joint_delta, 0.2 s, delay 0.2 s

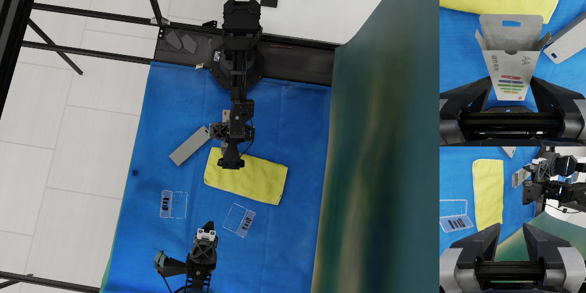R joints 0 -37 37 2 40 -91, 0 -144 298, 0 77 -64, -1 64 77, 31. L joints 7 2 30 -6 71 4, 13 192 81, -11 23 -97, -99 -11 9, 53. Camera 25 -94 1302, -3 18 -98, 99 16 0

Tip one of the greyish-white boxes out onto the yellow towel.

R500500500500500500499 L446697308557700470490
